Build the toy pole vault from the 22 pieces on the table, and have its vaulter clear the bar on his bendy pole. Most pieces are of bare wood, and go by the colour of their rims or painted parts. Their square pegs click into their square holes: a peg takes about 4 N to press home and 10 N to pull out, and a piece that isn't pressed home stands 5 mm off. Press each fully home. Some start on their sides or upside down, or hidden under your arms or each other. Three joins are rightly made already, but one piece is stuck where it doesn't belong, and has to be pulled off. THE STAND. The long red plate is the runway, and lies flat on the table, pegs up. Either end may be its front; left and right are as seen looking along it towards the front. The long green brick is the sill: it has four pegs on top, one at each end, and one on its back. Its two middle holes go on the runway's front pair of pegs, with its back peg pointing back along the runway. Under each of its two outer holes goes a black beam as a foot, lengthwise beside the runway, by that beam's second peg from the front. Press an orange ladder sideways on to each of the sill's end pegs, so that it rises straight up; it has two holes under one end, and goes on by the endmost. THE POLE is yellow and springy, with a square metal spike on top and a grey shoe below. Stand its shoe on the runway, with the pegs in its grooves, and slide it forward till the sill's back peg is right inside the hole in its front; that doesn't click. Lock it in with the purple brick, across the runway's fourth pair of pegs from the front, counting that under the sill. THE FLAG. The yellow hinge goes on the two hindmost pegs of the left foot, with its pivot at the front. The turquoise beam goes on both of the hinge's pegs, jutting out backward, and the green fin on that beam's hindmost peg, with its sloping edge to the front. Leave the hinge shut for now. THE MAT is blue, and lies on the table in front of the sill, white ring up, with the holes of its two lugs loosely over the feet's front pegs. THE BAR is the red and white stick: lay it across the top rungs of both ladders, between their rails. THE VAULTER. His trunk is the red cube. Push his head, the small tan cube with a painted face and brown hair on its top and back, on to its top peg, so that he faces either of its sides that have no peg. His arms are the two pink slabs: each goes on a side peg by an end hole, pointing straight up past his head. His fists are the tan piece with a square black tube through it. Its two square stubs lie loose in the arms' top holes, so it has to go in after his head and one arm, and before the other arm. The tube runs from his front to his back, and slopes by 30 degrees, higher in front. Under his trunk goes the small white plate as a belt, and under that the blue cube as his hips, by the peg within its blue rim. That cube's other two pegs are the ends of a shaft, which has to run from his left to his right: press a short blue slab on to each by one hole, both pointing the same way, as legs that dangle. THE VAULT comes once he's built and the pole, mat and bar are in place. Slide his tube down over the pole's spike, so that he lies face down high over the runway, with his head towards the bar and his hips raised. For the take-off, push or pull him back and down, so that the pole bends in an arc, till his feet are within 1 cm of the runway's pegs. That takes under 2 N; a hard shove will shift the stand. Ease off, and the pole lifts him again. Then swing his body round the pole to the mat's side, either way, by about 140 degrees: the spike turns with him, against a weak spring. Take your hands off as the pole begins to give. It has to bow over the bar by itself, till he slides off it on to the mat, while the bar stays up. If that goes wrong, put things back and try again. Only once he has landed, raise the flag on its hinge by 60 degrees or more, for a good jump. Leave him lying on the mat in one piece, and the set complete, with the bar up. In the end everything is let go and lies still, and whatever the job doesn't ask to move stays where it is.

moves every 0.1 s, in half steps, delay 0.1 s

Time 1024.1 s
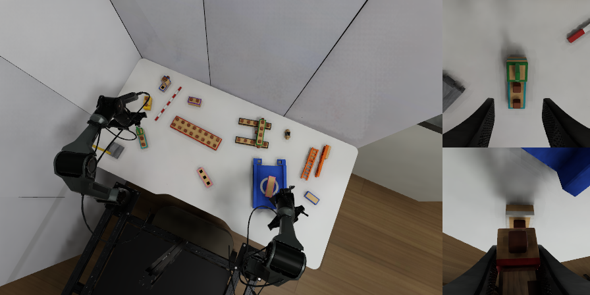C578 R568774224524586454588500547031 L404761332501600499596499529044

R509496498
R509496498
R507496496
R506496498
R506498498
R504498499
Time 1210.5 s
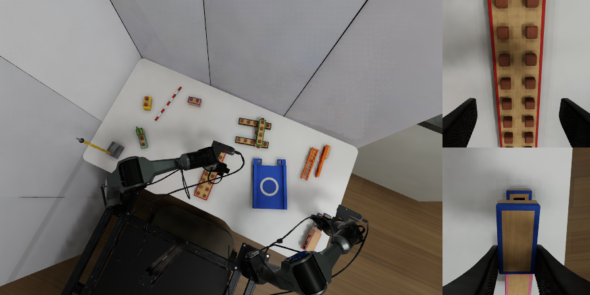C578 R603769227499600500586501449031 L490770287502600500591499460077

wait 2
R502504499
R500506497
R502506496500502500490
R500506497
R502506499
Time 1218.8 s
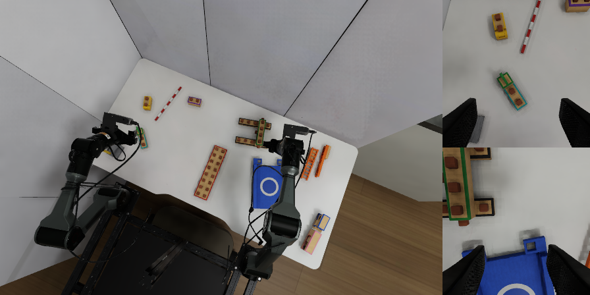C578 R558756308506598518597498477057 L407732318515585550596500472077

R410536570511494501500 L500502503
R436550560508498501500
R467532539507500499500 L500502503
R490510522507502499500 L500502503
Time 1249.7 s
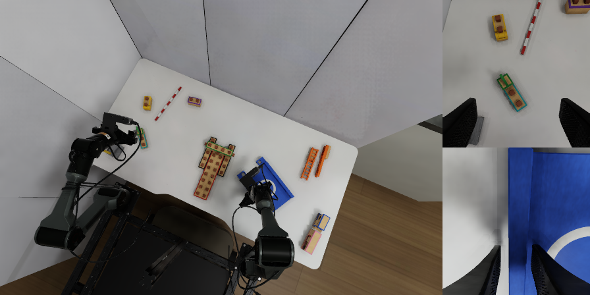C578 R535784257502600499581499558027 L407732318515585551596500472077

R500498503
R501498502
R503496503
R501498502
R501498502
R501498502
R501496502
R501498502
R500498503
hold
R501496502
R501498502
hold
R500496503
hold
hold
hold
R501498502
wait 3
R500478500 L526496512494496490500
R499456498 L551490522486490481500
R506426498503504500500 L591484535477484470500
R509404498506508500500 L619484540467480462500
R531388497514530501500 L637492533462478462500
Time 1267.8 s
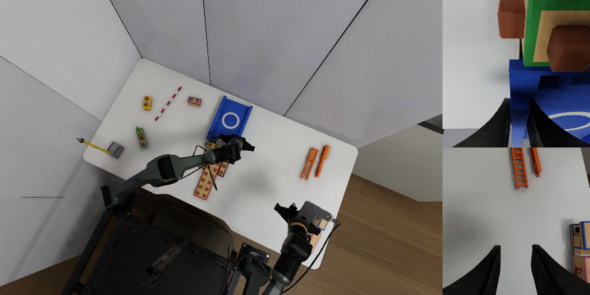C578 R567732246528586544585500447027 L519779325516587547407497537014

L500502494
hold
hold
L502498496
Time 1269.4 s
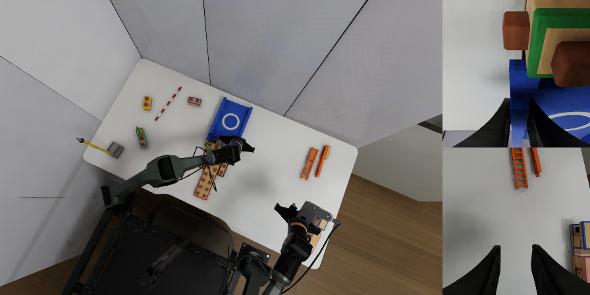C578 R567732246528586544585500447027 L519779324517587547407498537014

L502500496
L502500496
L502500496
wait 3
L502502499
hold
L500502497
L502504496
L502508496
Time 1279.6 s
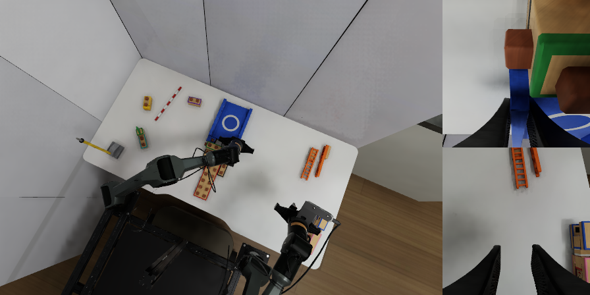C578 R567732246528586544585500447027 L519782323518587546407499538014

L503476503
L504476502
L504476502
L504476502
L504476502
L504476502
L504476502
L504480502
L501488502
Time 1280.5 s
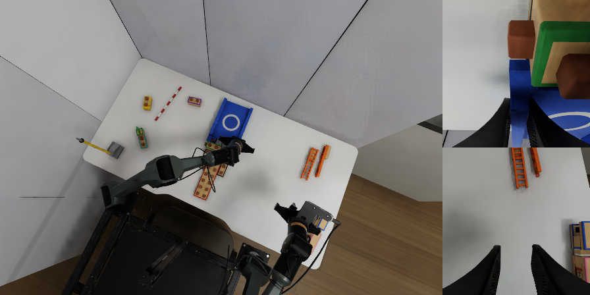C578 R567732246528586544585500447027 L520780323519586547407500538014

L500494500
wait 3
L498500501
L498500501500500503490
L498502501
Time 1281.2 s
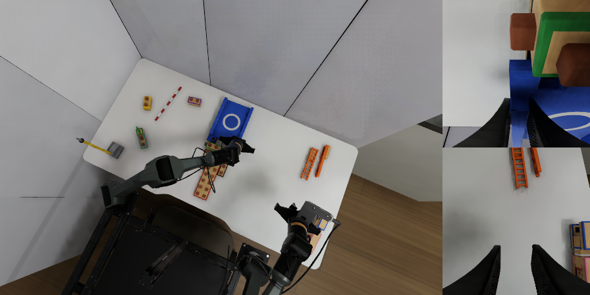C578 R567732246528586544585500447027 L520779323519586548408499538014

L498502501
L501506502
L503508500
L503510500
L503512500
L501514502
L500518500
L500520500
L500522500
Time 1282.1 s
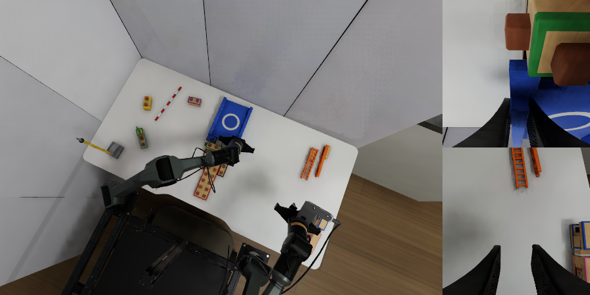C578 R567732246528586544585500447027 L519779323518586548407498538014

L502522499
L502522499
L502520499
L502518499
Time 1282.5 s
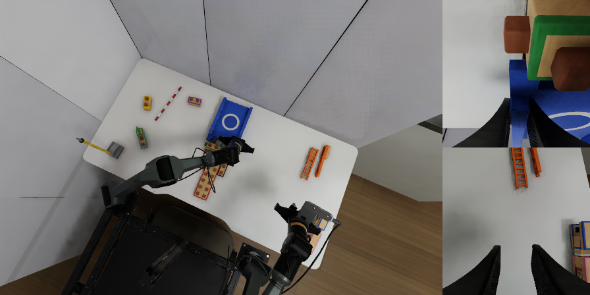C578 R567732246528586544585500447027 L519779323518586548407498537014

L502516499
L502516499
L500514500
L500512500
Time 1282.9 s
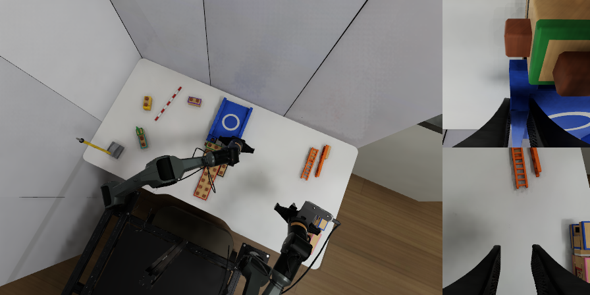C578 R567732246528586544585500447027 L519780323518586548407498538014

L500512500
L500512500
L500512500
L500512500
L500510500
L498508501
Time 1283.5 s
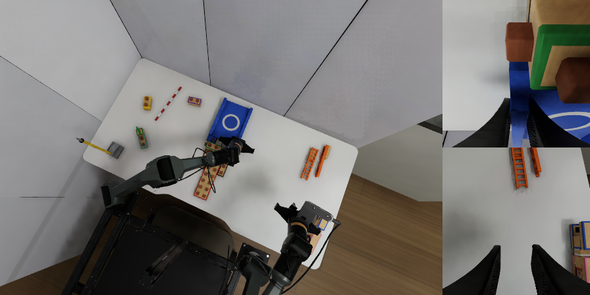C578 R567732246528586544585500447027 L519781323518586548408498538014

hold
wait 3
L500500503
L500504503
L498504501500500500515
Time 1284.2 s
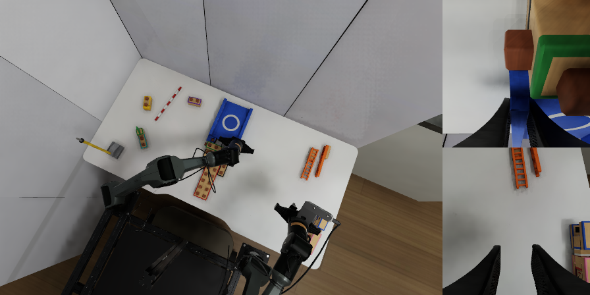C578 R567732246528586544585500447027 L519782323518586548408498538014

L500502500500498500515
L498500501500498500511
hold
hold
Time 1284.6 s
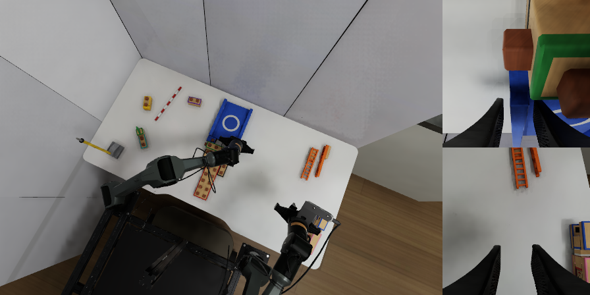C578 R567732246528586544585500447027 L519782323518586548408498538027

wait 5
L497480490
L492458481502500499500
L476432478499488496500
L465416478495476491500
L451426505488452484500
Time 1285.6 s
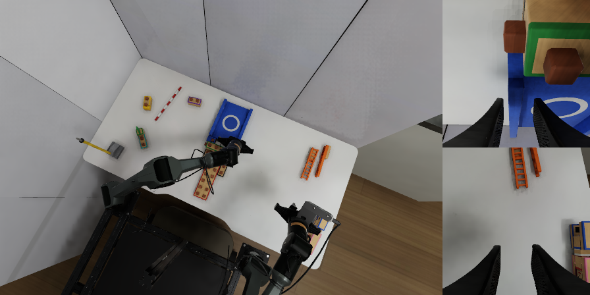C578 R567732246528586544585500447027 L517775322518585549406500535027

L444446530485434476500
L437466546482424473500
L430478560481418472500
L429480561482418473500
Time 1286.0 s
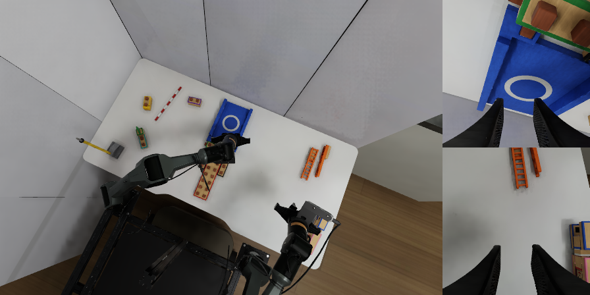C578 R567732246528586544585500447027 L509766326513587548401514500027

L432482559484418472500
L434482555485418471500
L435482553487418469500
L437482552487416469500
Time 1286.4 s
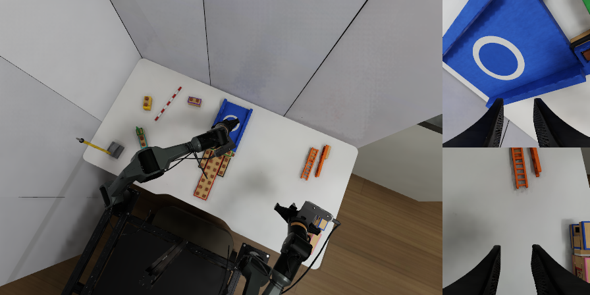C578 R567732246528586544585500447027 L498764335505589545415528455027

L434486552487416469500
L434486549488416471510
L437480549491418468510
L437478546492416470511
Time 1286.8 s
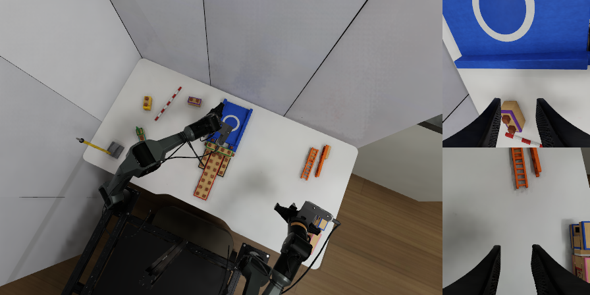C578 R567732246528586544585500447027 L487764343498591540450534420034

L437478546494416468507
L434482543492416470510
L436482542494416468507
L435482540495416470509
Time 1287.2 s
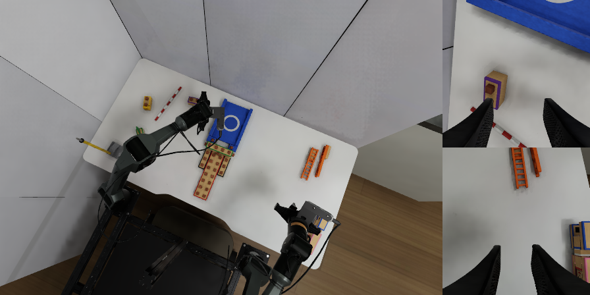C578 R567732246528586544585500447027 L477762351495593536498536407048

L436482539495416470507
L436484536496416471510
L436484536496416471507
L435482535498414473509
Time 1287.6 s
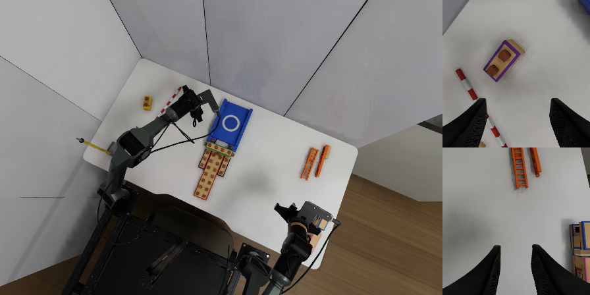C578 R567732246528586544585500447027 L466762357492595530546530417060

L435482535498414473507
L435482532498414473509
L435482529498414473507
L436484526499414474510
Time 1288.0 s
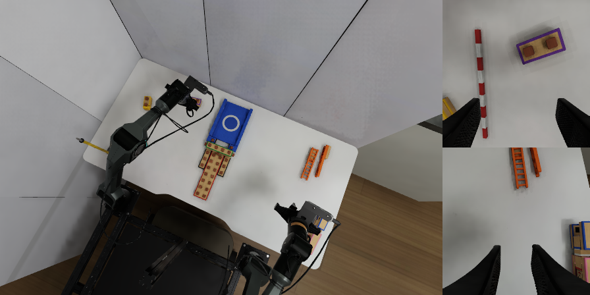C578 R567732246528586544585500447027 L456761362491597524583521449072

L436484526499416474507
L436484526500416476509
L434486525500414476507
L435486522500414476507
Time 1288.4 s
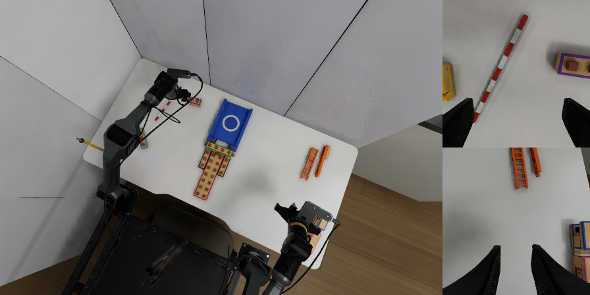C578 R567732246528586544585500447027 L445761367492598520599509494084

L435488519499414477500
L435488516499414477500
L435490516499414480500
L434492515499414480500
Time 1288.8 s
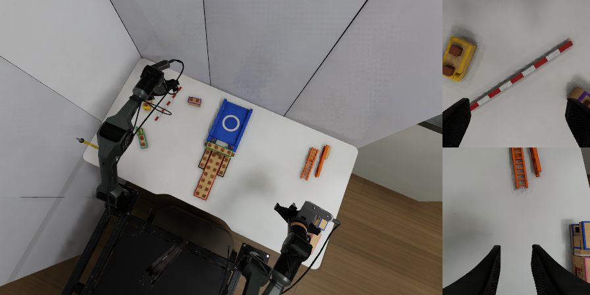C578 R567732246528586544585500447027 L434761371494599516591499542089

L434494512499414480500
L433500511497414481500
L434504506496414483500
L433512499493414482500
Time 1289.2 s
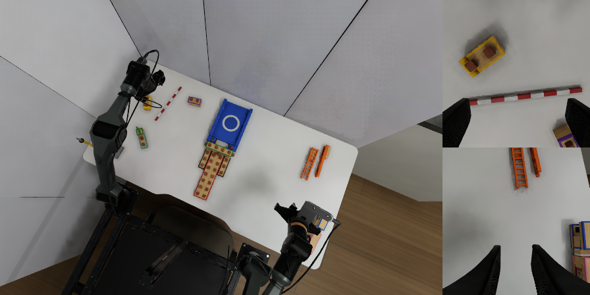C578 R567732246528586544585500447027 L422760375496599513559492580089

L434522496491414484500
L446544486487430488500
L458562478483446493500
L477552483486470496500
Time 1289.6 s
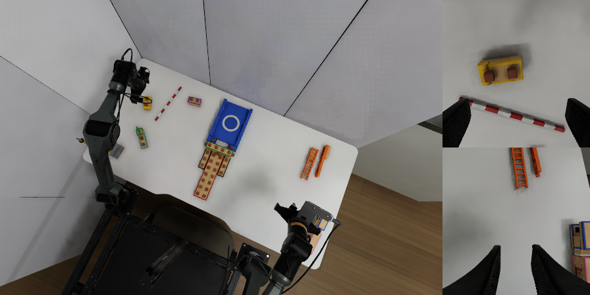C578 R567732246528586544585500447027 L411763375499600507517493598089

L494532490493486498500
L500514497
L503506500
L503504500
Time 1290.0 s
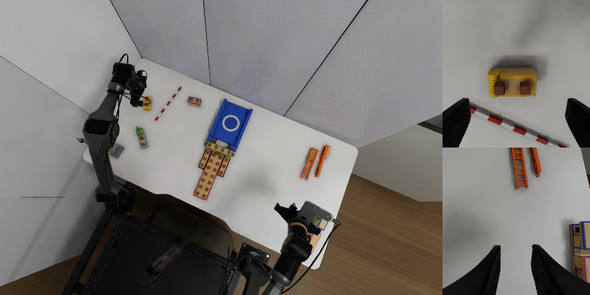C578 R567732246528586544585500447027 L408768373499600503508497600089

L503504500
L502504499
L502504499
L502504499
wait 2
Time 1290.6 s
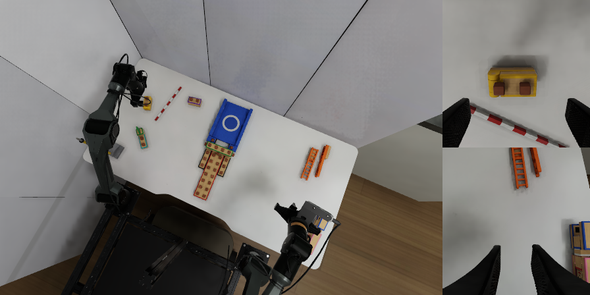C578 R567732246528586544585500447027 L409769373499600503508497600089

hold
hold
hold
L503520497
L503540495499498498500
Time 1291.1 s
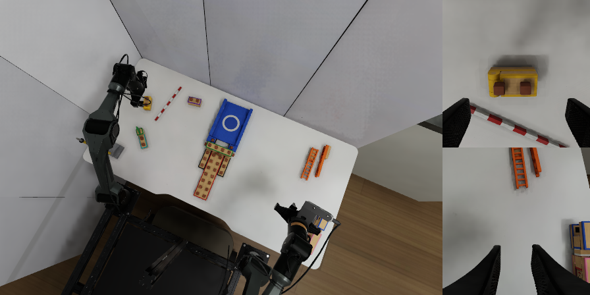C578 R567732246528586544585500447027 L409769373499600503508497600089

L505552493
L506554495497498497500
L505542496
L503536497
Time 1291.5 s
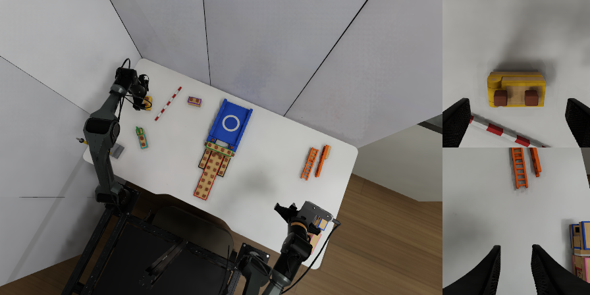C578 R567732246528586544585500447027 L409776372500600502507498600089

L502530499
L500528500
L500528500
L502520499
